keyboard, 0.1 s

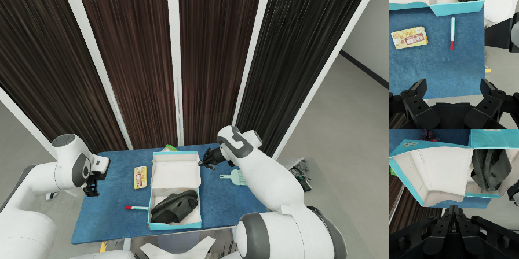R 47 831 527, -72 69 2, 3 6 -100, 1. L -422 800 389, 0 100 1, 1 1 -100, 85. Camera 1127, 1 73 68, 100 -1 0

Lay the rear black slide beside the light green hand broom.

R> f1 w3 x1
